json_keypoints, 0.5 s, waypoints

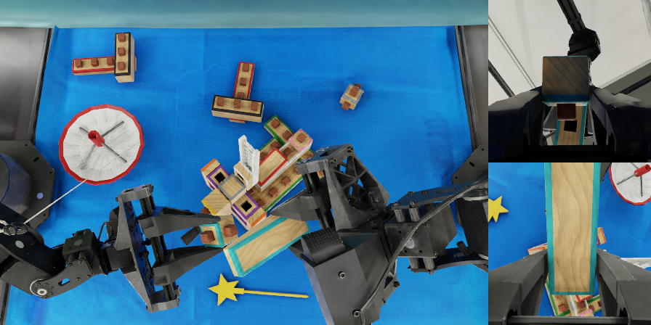R -99 -42 321, 9 67 -74, 83 36 43, 31. L -98 47 249, 26 -96 -1, 88 23 41, 30. Camera -174 -5 791, 30 2 -95, 2 -100 -2
{"right": {"points": [-109.4, -122.6, 409.6, -120.2, -51.0, 310.5, -77.8, -32.8, 332.2]}, "left": {"points": [-129.1, 162.5, 250.4, -75.5, 52.6, 259.2, -120.0, 40.8, 238.7]}}

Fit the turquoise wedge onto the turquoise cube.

{"right": {"points": [-106.4, -122.3, 425.3, -103.8, -40.8, 336.7, -86.9, -34.4, 345.4]}, "left": {"points": [-127.2, 141.7, 276.4, -82.1, 31.4, 293.6, -99.0, 25.0, 285.0]}}
